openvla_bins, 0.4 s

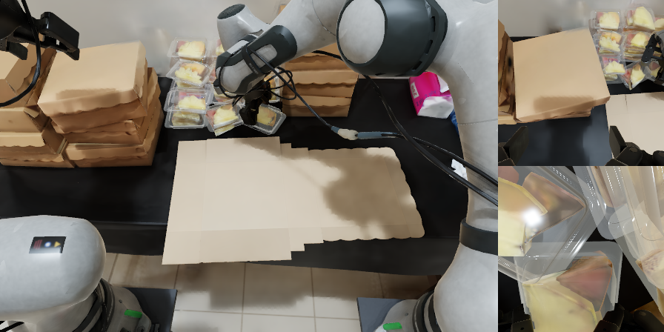R 38 -146 983, 22 59 78, 50 -75 42, 64. L -339 -190 539, 4 11 99, 100 3 -4, 89. Camera 724, -3 -59 -81

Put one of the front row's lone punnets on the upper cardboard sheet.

126 123 120 128 128 128 67 128 128 128 128 128 128 255
